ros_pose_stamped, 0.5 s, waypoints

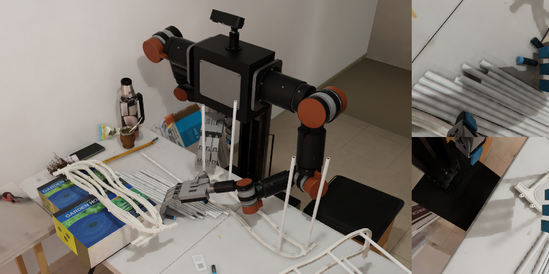R 43 -25 101, -23 -8 -97, -97 8 22, 142, tips -102 -34 149, -166 -203 125, -134 -219 125, -105 -236 124. L 386 112 42, -11 15 -98, 89 -43 -17, 140, tips -105 37 147, -154 200 130, -125 218 128, -93 232 128. Camera 1417 1106 1380, -62 -55 -56, -67 75 0
right_pose: {position: {x: 0.0427, y: -0.0253, z: 0.1007}, orientation: {x: 0.677, y: -0.725, z: -0.049, w: 0.112}}
right_gripper: {position: 0.1419}
right_thumb: {thumb_x: -0.1018, thumb_y: -0.0341, thumb_z: 0.1493}
right_index: {index_x: -0.1661, index_y: -0.2033, index_z: 0.1248}
right_middle: {middle_x: -0.1344, middle_y: -0.2185, middle_z: 0.1251}
right_ring: {ring_x: -0.1045, ring_y: -0.2357, ring_z: 0.1236}
left_pose: {position: {x: 0.3858, y: 0.1125, z: 0.0415}, orientation: {x: -0.846, y: -0.525, z: 0.008, w: 0.093}}
left_gripper: {position: 0.1405}
left_thumb: {thumb_x: -0.1047, thumb_y: 0.0372, thumb_z: 0.1468}
left_index: {index_x: -0.1539, index_y: 0.2000, index_z: 0.1299}
left_middle: {middle_x: -0.1249, middle_y: 0.2183, middle_z: 0.1281}
left_ring: {ring_x: -0.0934, ring_y: 0.2325, ring_z: 0.1279}

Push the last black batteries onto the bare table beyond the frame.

right_pose: {position: {x: 0.0426, y: -0.0252, z: 0.1007}, orientation: {x: 0.677, y: -0.725, z: -0.050, w: 0.112}}
right_gripper: {position: 0.1418}
right_thumb: {thumb_x: -0.1018, thumb_y: -0.0345, thumb_z: 0.1492}
right_index: {index_x: -0.1658, index_y: -0.2030, index_z: 0.1251}
right_middle: {middle_x: -0.1348, middle_y: -0.2191, middle_z: 0.1247}
right_ring: {ring_x: -0.1047, ring_y: -0.2359, ring_z: 0.1234}
left_pose: {position: {x: 0.3823, y: 0.1099, z: 0.0647}, orientation: {x: -0.846, y: -0.525, z: 0.007, w: 0.093}}
left_gripper: {position: 0.1424}
left_thumb: {thumb_x: -0.1042, thumb_y: 0.0374, thumb_z: 0.1467}
left_index: {index_x: -0.1538, index_y: 0.1998, index_z: 0.1301}
left_ring: {ring_x: -0.0932, ring_y: 0.2322, ring_z: 0.1281}
